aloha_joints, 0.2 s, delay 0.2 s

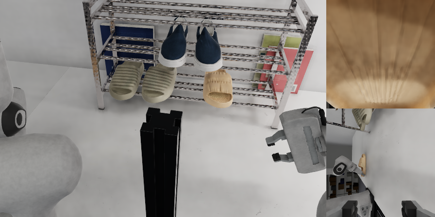R joints -6 -2 -3 -162 68 111 -24, 298 -193 168, -7 89 -45, 4 -45 -89, 51. L joints 21 20 18 -157 22 142 57, 162 497 24, -60 -7 -80, 12 -99 0, 78. Camera -225 4 704, 76 12 -64, 16 -99 0
[0.366, 0.348, 0.313, -2.743, 0.382, 2.478, 0.989, 0.99, -0.098, -0.038, -0.059, -2.825, 1.180, 1.934, -0.420, 0.65]

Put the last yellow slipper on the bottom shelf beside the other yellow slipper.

[0.364, 0.349, 0.306, -2.737, 0.356, 2.474, 0.995, 0.99, -0.098, -0.038, -0.059, -2.825, 1.180, 1.934, -0.420, 0.67]
